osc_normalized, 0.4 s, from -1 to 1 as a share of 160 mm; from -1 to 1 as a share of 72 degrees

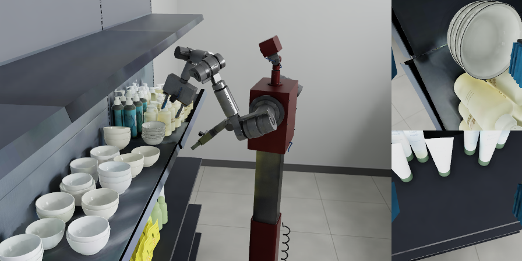R 518 -372 -208, 74 0 -67, -2 -100 -2, 74. L 436 175 189, 42 -3 -91, 91 -3 42, 73. Base. Camera -371 1926 791, 34 -88 -34, -93 -36 0

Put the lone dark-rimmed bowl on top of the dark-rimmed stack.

[0.000, 0.000, 0.000, 0.000, 0.000, 0.000, -1.00, -0.004, 0.004, 0.014, -0.001, -0.002, 0.000, -1.00, 0.000, 0.000, 0.000]
